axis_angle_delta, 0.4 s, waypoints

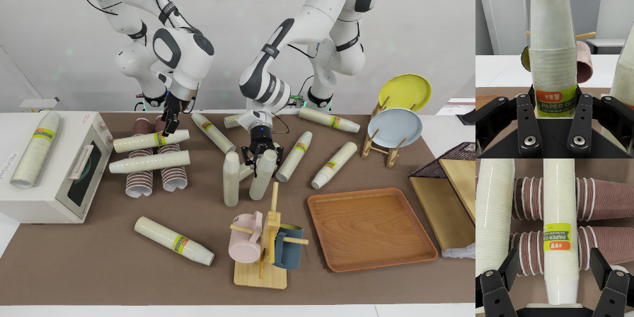R 372 -283 166, 12 -50 -86, -98 -21 -1, 76. L 586 60 185, 100 -1 -9, -1 -100 0, 49. Camera 976 -44 797, -59 3 -81, 2 100 2

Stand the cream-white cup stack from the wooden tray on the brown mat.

right position: -0.9 -0.5 -0.7; rotation: 0.31 0.69 0.65 1.6; gripper: 7.6
left position: -0.2 -1.0 0.2; rotation: -0.04 -0.87 -0.50 5.8; gripper: 0.8
